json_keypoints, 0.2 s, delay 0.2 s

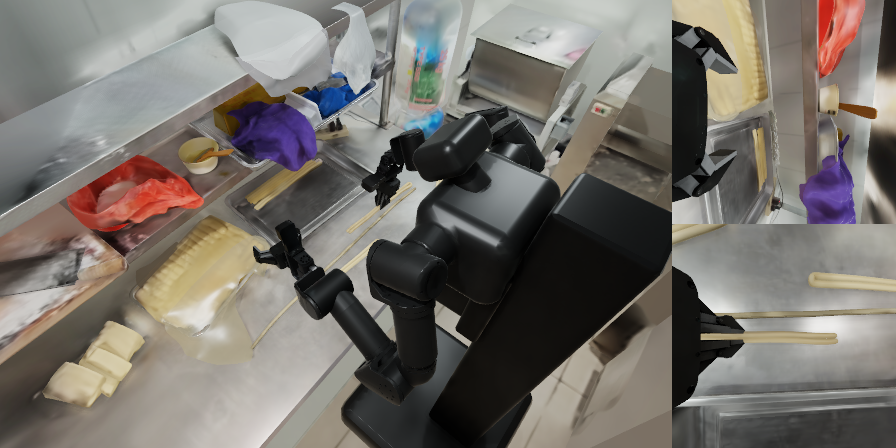R 377 -237 16, 1 17 -98, 100 -5 0, 9. L 459 216 187, 95 -16 -27, -17 -99 0, 107. Camera -191 644 1171, 42 -47 -78, -75 -67 0
{"right": {"points": [376.0, -257.6, 134.2, 362.3, -236.1, 16.0, 391.4, -237.4, 16.0]}, "left": {"points": [345.5, 235.0, 218.8, 448.8, 153.1, 186.6, 470.2, 277.9, 186.6]}}

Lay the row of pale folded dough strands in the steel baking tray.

{"right": {"points": [375.7, -257.2, 173.3, 364.6, -235.7, 55.2, 388.6, -236.8, 55.2]}}
